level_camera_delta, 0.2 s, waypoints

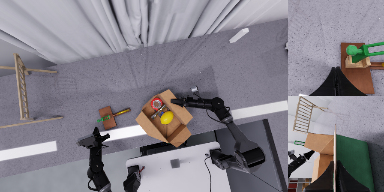R 164 752 32, -96 26 10, 27 93 25, 3. L -273 773 -131, -24 69 69, 94 -1 34, 0. Camera 867, 0 100 8, 100 0 0

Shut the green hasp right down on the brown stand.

R498505494498497500497 L496496502502499503500
